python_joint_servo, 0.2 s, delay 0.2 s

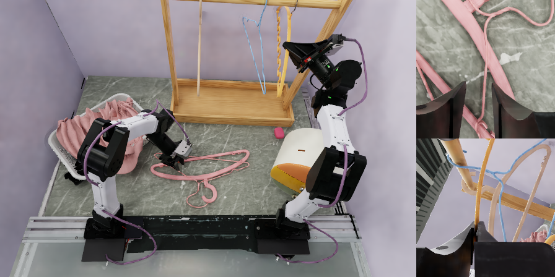R joints -13 94 80 40 -50 96, 447 -259 474, 74 61 30, 39 -3 -92, 5. L joints -26 111 69 -57 48 95, 237 79 54, -39 -63 -66, -88 48 7, 32. Camera -186 10 966, 52 -4 -86, 0 -100 4
right.servo_j([-0.233, 1.635, 1.398, 0.704, -0.878, 1.671])
right.gripper.move(0.005)
left.servo_j([-0.461, 1.932, 1.205, -0.991, 0.832, 1.660])
left.gripper.move(0.032)

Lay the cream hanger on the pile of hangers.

right.servo_j([-0.229, 1.643, 1.418, 0.690, -0.867, 1.653])
right.gripper.move(0.000)
left.servo_j([-0.410, 1.757, 1.180, -0.871, 1.001, 1.276])
